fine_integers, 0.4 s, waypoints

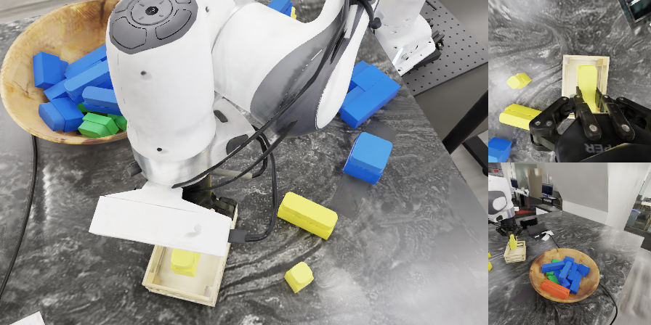R 623 302 126, 11 18 -98, 78 -62 -2, 26. Camera 631 489 685, -21 -40 -89, -89 46 0
62266,30204,12574,-27188,-13127,-2737,2648

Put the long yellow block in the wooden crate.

63511,29890,13187,-27525,-12869,-2830,23
